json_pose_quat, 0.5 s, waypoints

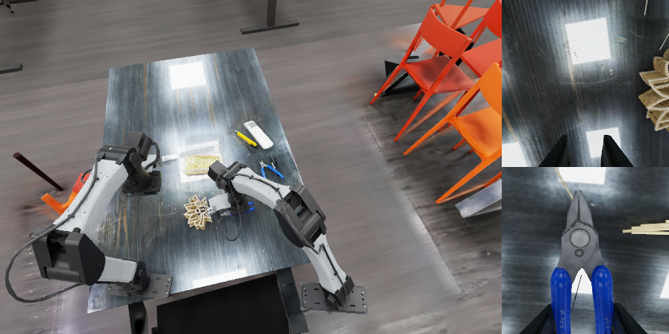R 274 17 26, -2 -3 -100, 93 36 -2, 35. L 262 295 160, 11 1 -99, 12 -99 0, 21. Camera -110 -42 949, 53 2 -85, 6 -100 1
{"right": {"position": [0.274, 0.017, 0.026], "rotation": [0.002, 0.565, 0.825, -0.016], "gripper": 0.035}, "left": {"position": [0.262, 0.295, 0.160], "rotation": [0.002, -0.997, -0.061, -0.056], "gripper": 0.021}}

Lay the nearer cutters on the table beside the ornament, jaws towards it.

{"right": {"position": [0.279, 0.027, 0.018], "rotation": [0.001, 0.559, 0.829, -0.004], "gripper": 0.000}, "left": {"position": [0.266, 0.293, 0.168], "rotation": [-0.011, -0.995, -0.061, -0.078], "gripper": 0.022}}
